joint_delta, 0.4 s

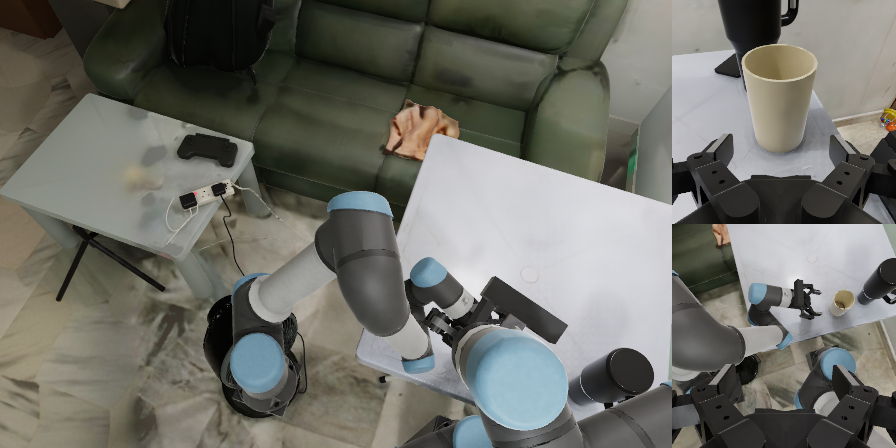R joints -140 -125 65 -47 -104 -305, 44 -117 944, 37 0 -93, -27 -96 -11, 85. L joints -243 -56 127 -212 -124 24, 257 -278 384, -22 -83 -52, -97 26 0, 85. Camera -197 -6 1645, 45 16 -88, 34 -94 0

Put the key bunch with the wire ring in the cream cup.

R500500500500500500501 L505487511504496504501
